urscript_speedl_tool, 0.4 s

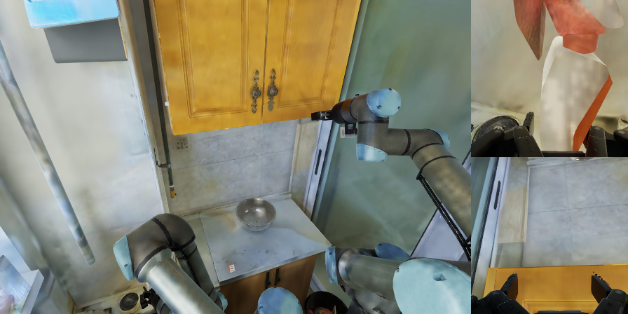R 346 300 864, -16 44 88, -98 0 -18, 88. L -361 967 591, -59 42 68, 78 7 63, 56. Camera 1055, 0 49 87, 100 0 0

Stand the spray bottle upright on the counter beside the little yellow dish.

speedl(in_tool([0.000, 0.000, 0.000, 0.00, 0.00, 0.00]), a=5) # right
rq_move(1) # right
speedl(in_tool([-0.001, 0.000, -0.003, 0.00, -0.01, -0.01]), a=5) # left
rq_move(32) # left
